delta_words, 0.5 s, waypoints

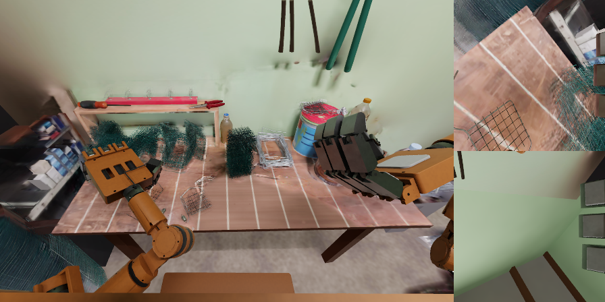R 266 228 334, -30 -54 78, 55 57 61, 70, tips -134 -46 137, -172 -125 131, -150 -155 129, -126 -181 116. L -319 495 370, -14 99 -1, -99 -14 -3, 94, tips -131 47 138, -187 154 122, -162 183 121, -133 206 109. Base. Head 0 43. Camera 627, 0 68 73, 100 0 0

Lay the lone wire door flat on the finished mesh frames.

R right 0 close 1t500499499m500500500r500500500 L right 17 down 85 away 7 tipnear 6 cw 3 tipright 10 close 1t500500500i499500500m500500500r500500500 B500500500
